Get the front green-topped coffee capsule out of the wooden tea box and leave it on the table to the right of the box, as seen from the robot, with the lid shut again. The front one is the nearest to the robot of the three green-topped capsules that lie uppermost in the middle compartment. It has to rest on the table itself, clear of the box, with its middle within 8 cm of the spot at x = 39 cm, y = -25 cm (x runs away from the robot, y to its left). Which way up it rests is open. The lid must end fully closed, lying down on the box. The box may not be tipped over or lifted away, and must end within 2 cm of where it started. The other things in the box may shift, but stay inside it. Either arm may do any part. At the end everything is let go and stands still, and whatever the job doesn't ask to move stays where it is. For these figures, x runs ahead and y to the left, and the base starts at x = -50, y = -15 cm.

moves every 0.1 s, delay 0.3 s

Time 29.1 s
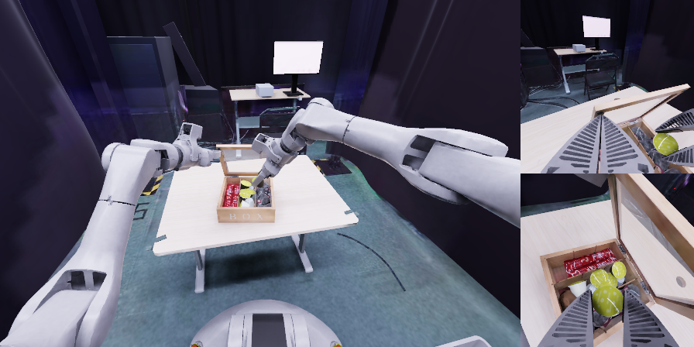C533 R501619425462581545546474585052e576552318 L463594433533541585593499464000e420584285 E500533

R536508512503509504500
R525508507502505502500
R524508507502505502500
R529505512504507504500
R536508513504509504500e511517485
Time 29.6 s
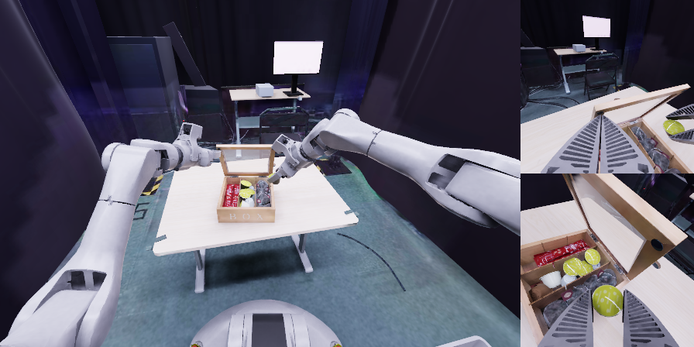C533 R517621432464575556560473575052e586558313 L463594433533541585593499464000e420584285 E500533

R525509507502506502500e506514489
R523513506502506502500
R529510511504508504500
R534512511503509504500
R534517510503509504500
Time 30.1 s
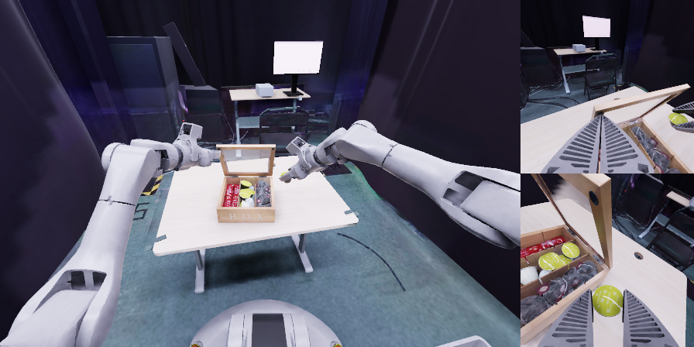C533 R530622437467569564570472566052e590564308 L463594433533541585593499464000e420584285 E500533

R533519512504509504500
R532522510503509504500
R530525509503509504500
R528528509504510504500
R523527507504509504500
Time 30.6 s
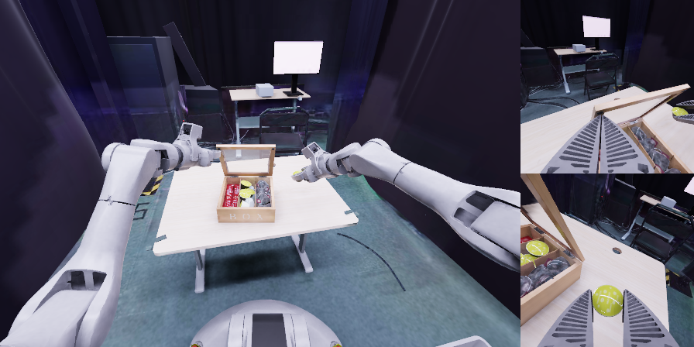C533 R544625444472562573580473554052e593569303 L463594433533541585593499464000e420584285 E500533

R515527504503507504500
R511526502502506503500
R508523501502505503500
R507518501502504502500
R506515501501503501500
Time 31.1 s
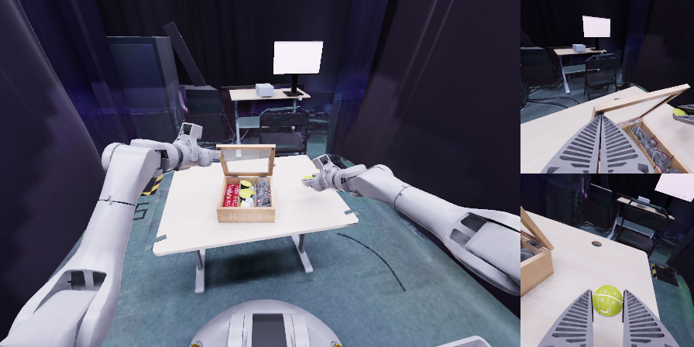C533 R558637449480554581590476538052e590576298 L463594433533541585593499464000e420584285 E500533

R504510501
R502508500
R501508500
R500509499
R499508499
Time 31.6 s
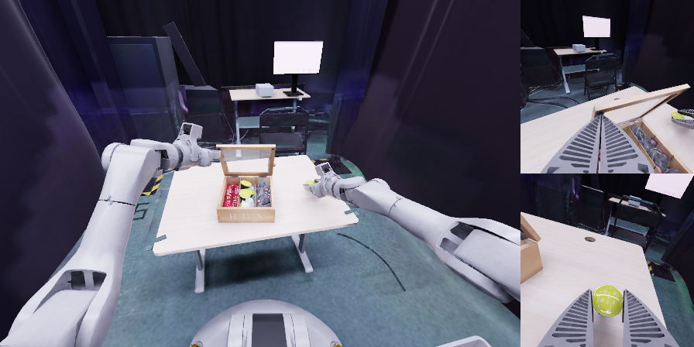C533 R561643450483552584592478532052e586579297 L463594433533541585593499464000e420584285 E500533

R499508499
R500508499
R500507499
R499504500
R498502500
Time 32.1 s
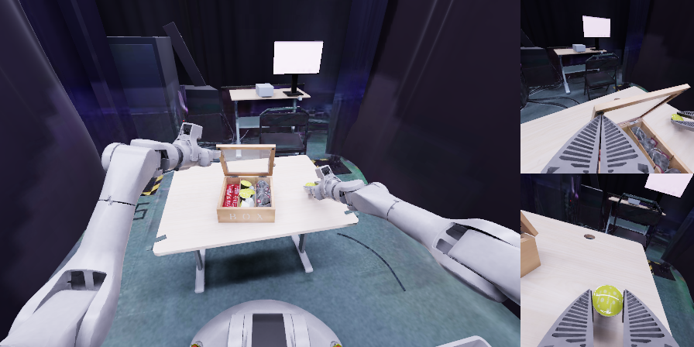C533 R562646450483552584592479532052e585580297 L463594433533541585593499464000e420584285 E500533

hold
hold
hold
hold
R500501500500500500520
R500500500500500500520
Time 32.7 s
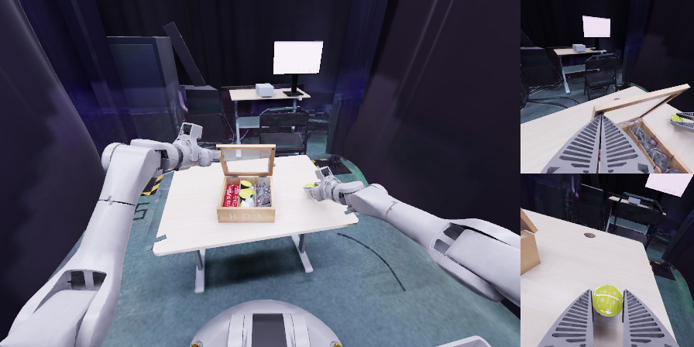C533 R561648450483552584592479532052e584580298 L463594433533541585593499464000e420584285 E500533

R500500499500500500512
hold
hold
hold
hold
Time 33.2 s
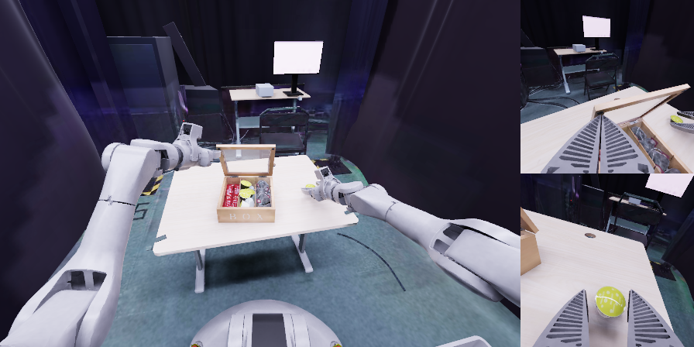C533 R561648450483552584592478532071e585580297 L463594433533541585593499464000e420584285 E500533

R504483485500500500510
R507465470500500500510
R510460462500500500514
R511463460499500499510
R507481475499500499506
R504497491
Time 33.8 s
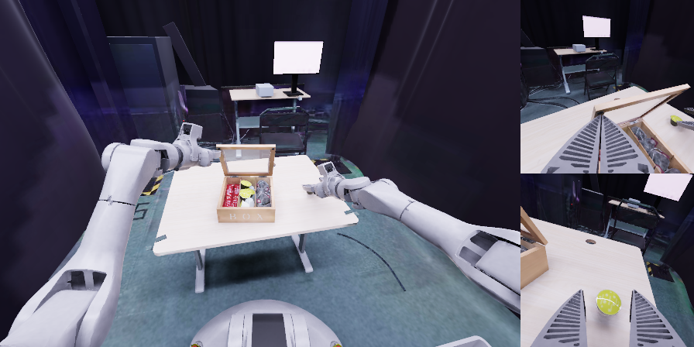C533 R562637444483551584592479532082e594580292 L463594433533541585593499464000e420584285 E500533

R501503498
hold
hold
L500507487497500501500
L499515475495501502500
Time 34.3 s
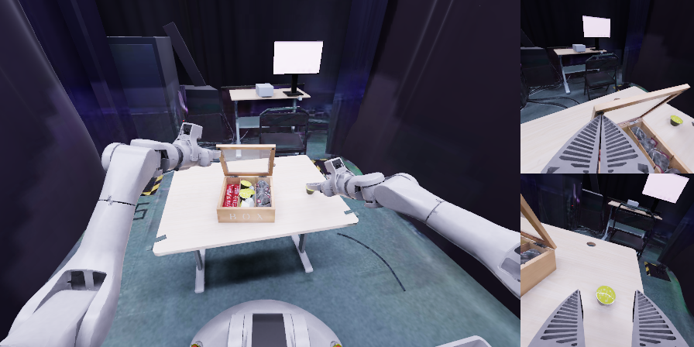C533 R564630436483552584592478532089e603579285 L463594433533541585593499464000e420585285 E500533

L499523470494501502500
L500527470495500501500
L502529469495500501500
L502521479497500501500
L501522483497500500500
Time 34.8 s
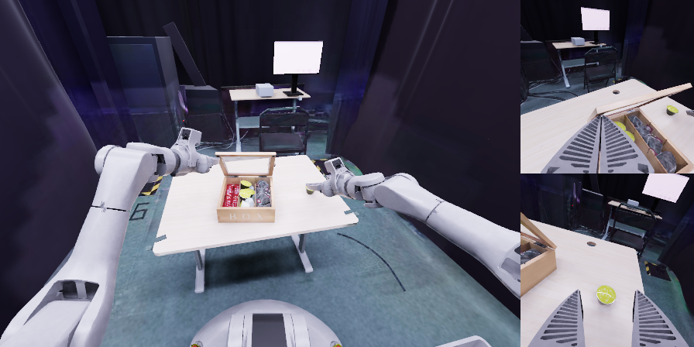C533 R564630436483552584592478532089e603579285 L462599425533546583593499464000e419586281 E500533

L500527480496500501500
L501532477496500501500
L500522485
L500524487497500501500e495502488
L500530487497500502500e495502488
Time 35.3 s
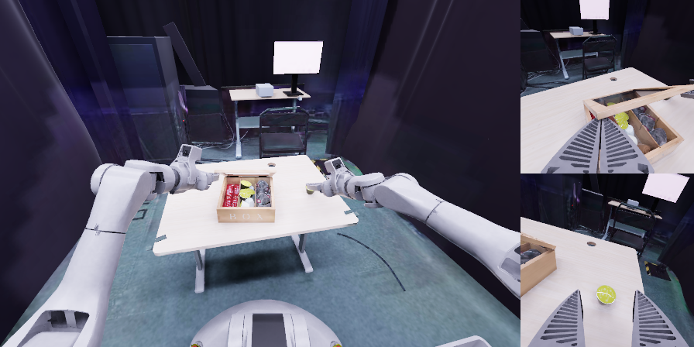C533 R564630436483552584592478532089e603579285 L462611414532551580593498464000e418590273 E500533

L500534485496500502500
L501534484497500501500
L500531485
L500529486
L500518491
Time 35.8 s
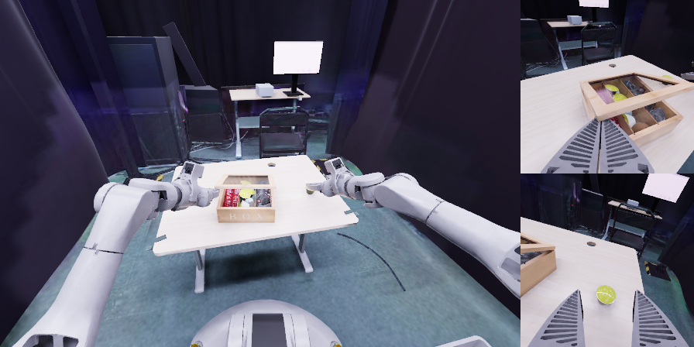C533 R564630436483552584592478532089e603579285 L463624408531555577593499464000e417592266 E500533

L500513491
L500512490
L500511491
L500509493
L499508494
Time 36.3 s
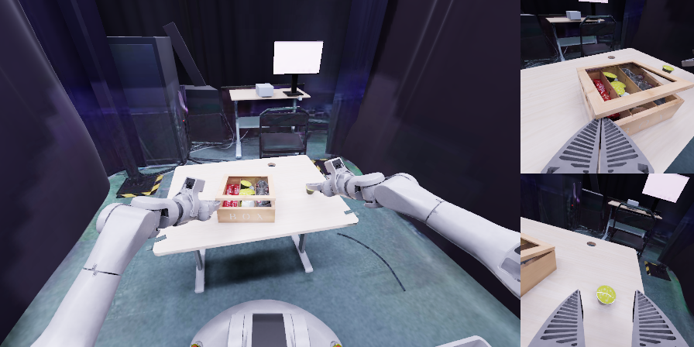C533 R564630436483552584592478532089e603579285 L463633403531556577593499464000e417594260 E500533

L499507495
L499505497
L499504496
L499504495
L498503494
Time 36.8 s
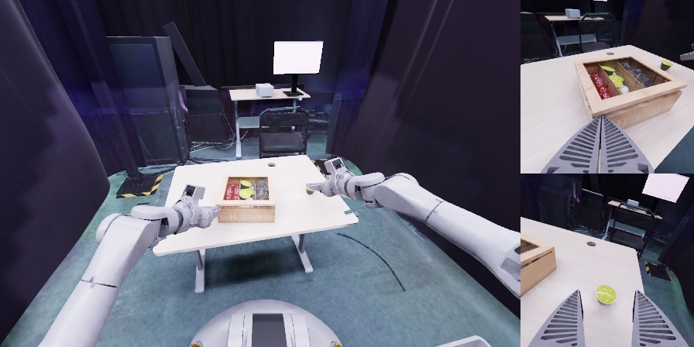C533 R564630436483552584592478532089e603579285 L463637400531556577593498464000e418595256 E500533

L498503495
L499503496
L499502498
hold
hold
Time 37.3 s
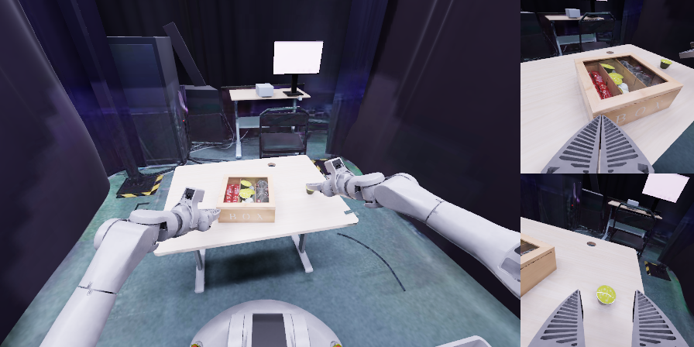C533 R564630436483552584592478532089e603579285 L463639398531556577593498464000e417595254 E500533

hold
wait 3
L494491488500500500525
L488483476500500500525
L489483468499501499540
L491484467499501499528
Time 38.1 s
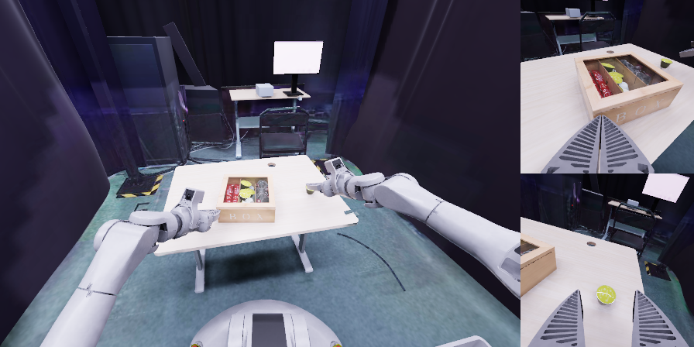C533 R564630436483552584592478532089e603579285 L462638397530556577593499464004e417595252 E500533

L497493479499501500514
L503501491
L503502497
L504501498
L504501498
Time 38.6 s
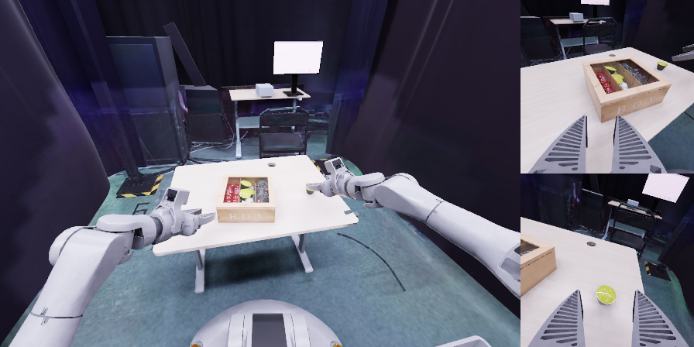C533 R564630436483552584592478532089e603579285 L455630387530556578594499465048e414594243 E500533

L504501498
L502501499
hold
hold
hold
hold
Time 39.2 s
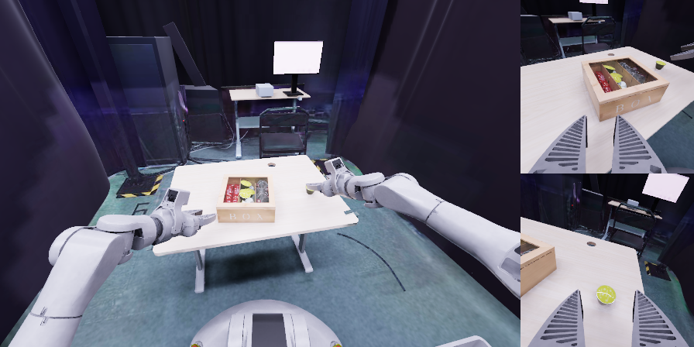C533 R564630436483552584592478532089e603579285 L456630386530556577593499464048e414594243 E500533

hold
hold
hold
hold
hold
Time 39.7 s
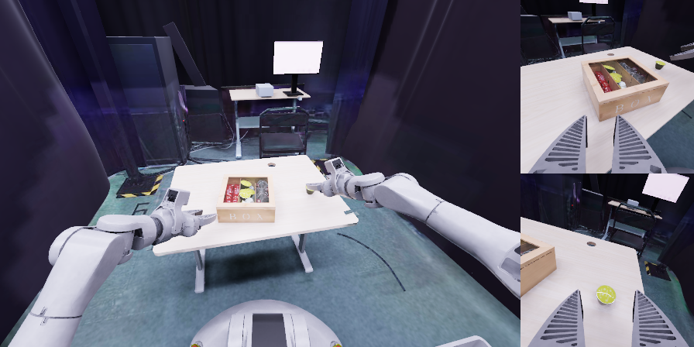C533 R564630436483552584592478532089e603579285 L456630386530556577593499464048e414594243 E500533

hold
hold
hold
hold
hold
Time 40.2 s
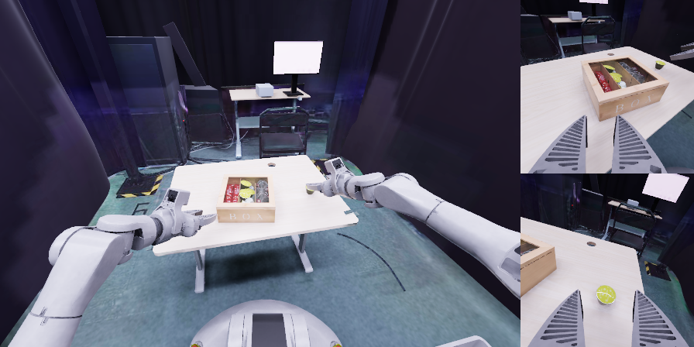C533 R564630436483552584592478532089e603579285 L456630386530556577593499464048e414594243 E500533

done
